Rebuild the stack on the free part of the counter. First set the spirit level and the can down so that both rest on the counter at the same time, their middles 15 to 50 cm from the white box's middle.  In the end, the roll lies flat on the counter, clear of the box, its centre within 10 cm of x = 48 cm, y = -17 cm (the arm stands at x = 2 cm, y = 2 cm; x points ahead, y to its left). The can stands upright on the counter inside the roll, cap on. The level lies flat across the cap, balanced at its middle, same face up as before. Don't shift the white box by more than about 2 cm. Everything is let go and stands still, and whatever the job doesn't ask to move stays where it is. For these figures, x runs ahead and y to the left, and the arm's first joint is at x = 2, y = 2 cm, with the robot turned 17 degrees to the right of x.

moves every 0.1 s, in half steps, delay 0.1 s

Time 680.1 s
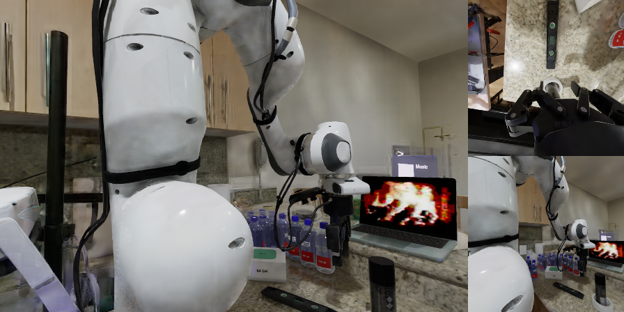C498 R565566401501600500562500578071e493438331

R397602576
R404604574
R428590559
R450576546
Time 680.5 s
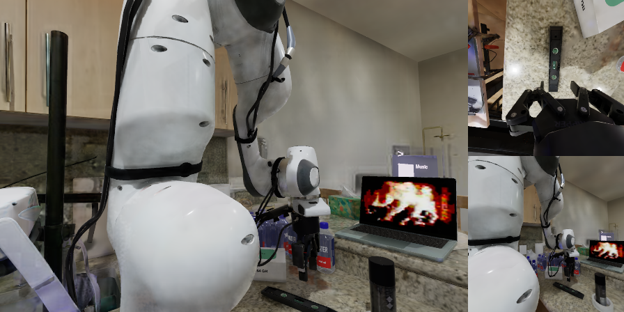C498 R548580412501600500563499578069e496439337

R478548526
R495526515
R505510510
R507502509
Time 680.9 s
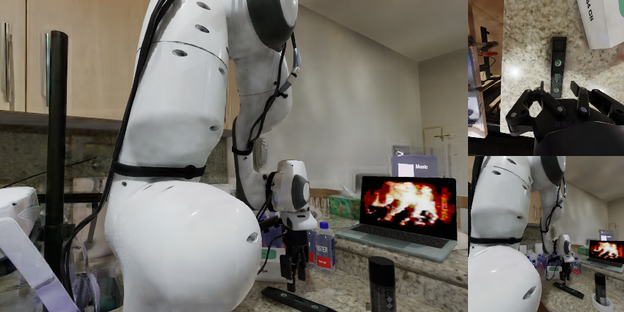C498 R543588415500600500563500578069e501442342

R507500509
R507500509
R506502508
R504504506
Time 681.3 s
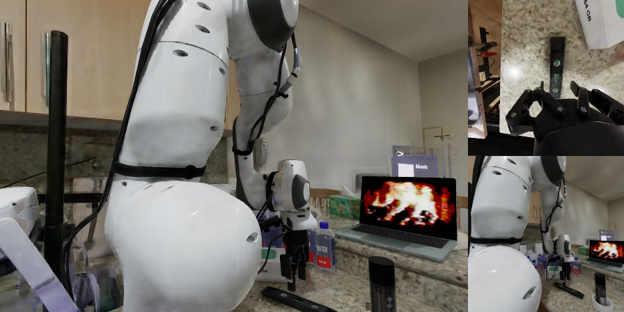C498 R544588416500600501564499577069e501442342

R502504501
hold
hold
hold
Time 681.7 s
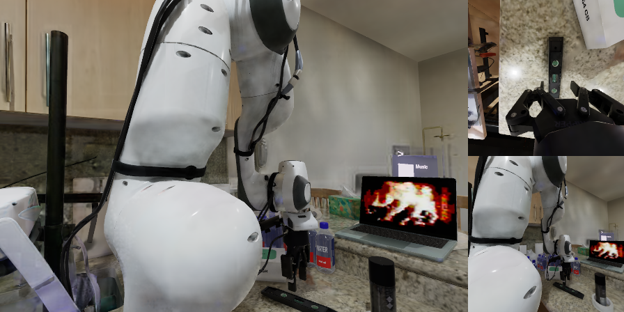C498 R544588416500600501564500577069e502442342

hold
R499498497
R499498497
R499498497
hold
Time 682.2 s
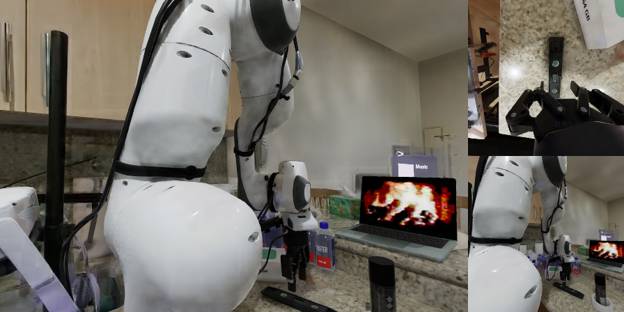C498 R544588416500600500564500577069e502443343

hold
R501516498
R503534499
R503550499
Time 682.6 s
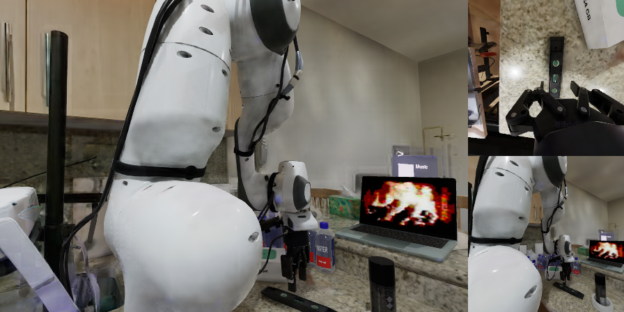C498 R544589416500600499564500577069e503443343

R503562503
R503558510
R502552513
R501538515
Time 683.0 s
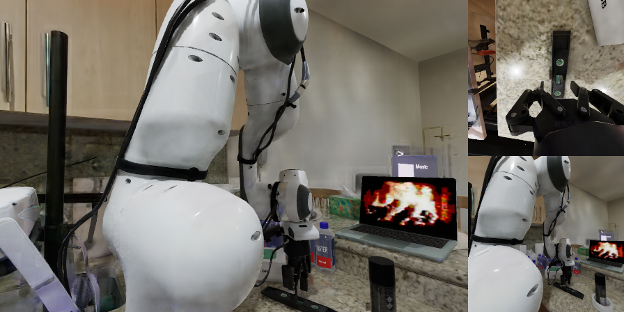C498 R544597414500600497564502577069e507445346

R501530515
R503518516507500498500
R502512513507500498500
R502508511
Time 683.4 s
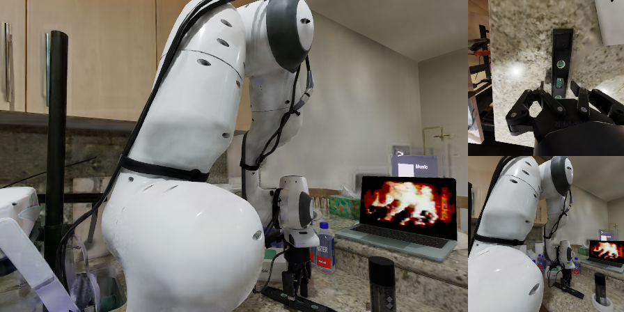C498 R544599415499600497564502577069e509447348

R502506511
R502506511504500499460
R500506511504500499460
R501506509504500499460
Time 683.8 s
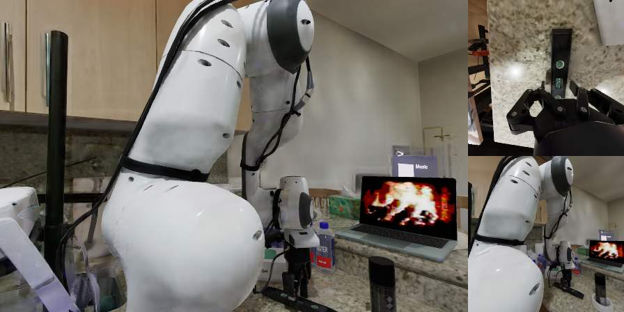C498 R544600415500600498563502577060e509447349

R500506506503500499460
R499504502502500501460
R498502499500500500460
R498478499500500500460
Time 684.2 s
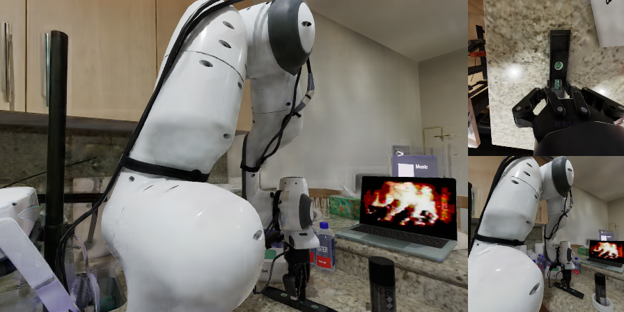C498 R544600416500600500563500577039e509447349

R498454499500500500460
R501402496
R501354492
R504312482
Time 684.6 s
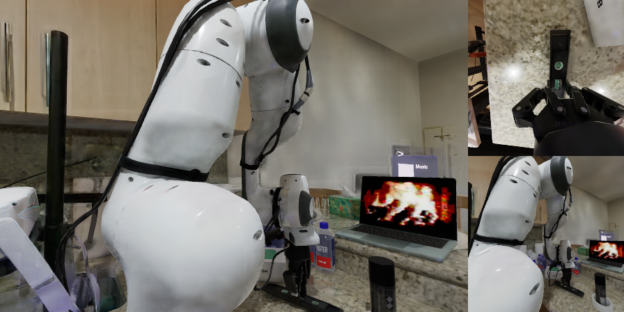C498 R545596417501600500564499577039e507446347

R508290471
R515286459
R521294448
R535310436499496504490
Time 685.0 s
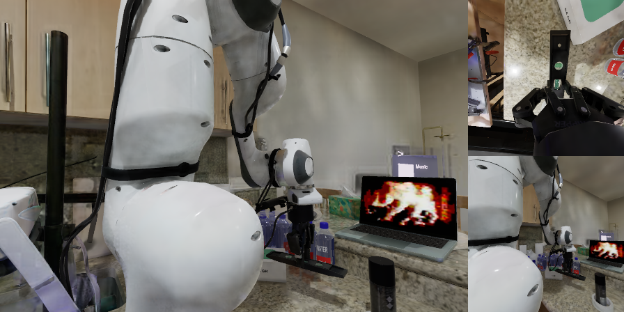C498 R550569417502600500565499576039e493439335

R549326428500496506490
R573356413499494508490
R589382404501494509490
R602436396501494509490
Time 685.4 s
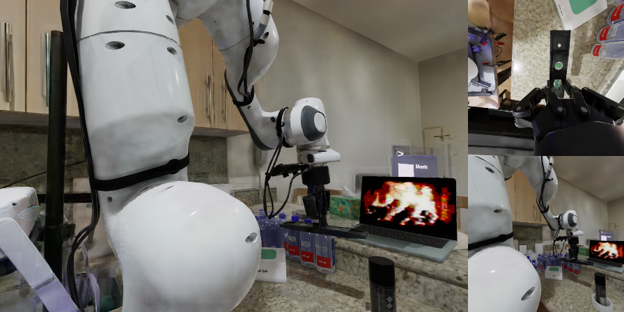C498 R561544407504600499565498576039e483436324

R612478393501494509490
R597526405500494511490
R583558421499494510490
R557570454500492506490
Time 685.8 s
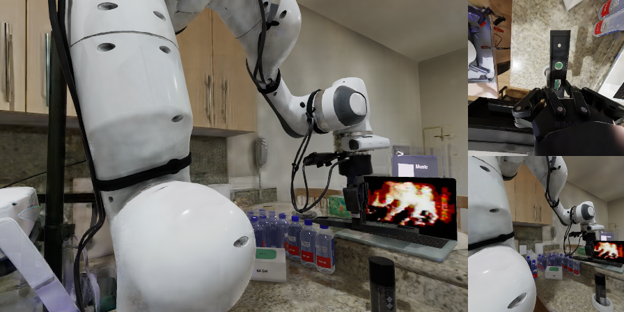C498 R579541390502600500566499575039e485436323

R538570477501492504490
R519556494499492502490
R505542498499492502490
R499526497500492500490
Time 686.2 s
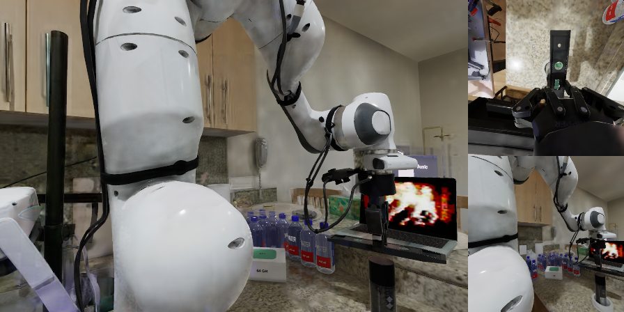C498 R585552386500600499566500575039e493437326

R497516497502492501490
R495506496502492501490
R493500495502492501490
R493496495502494501490
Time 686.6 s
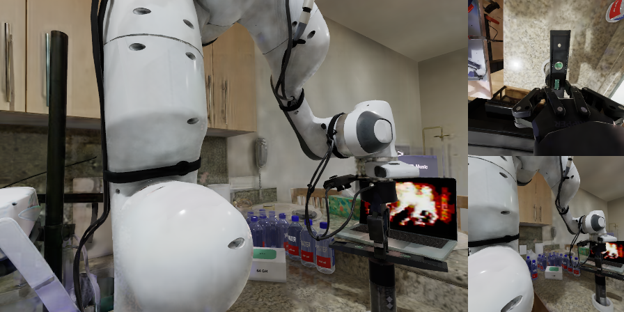C498 R586555386500600499566501576039e495438327

R492496493502494501490
R492496493502494501490
R492496493502494501490
R493496495
R493494495
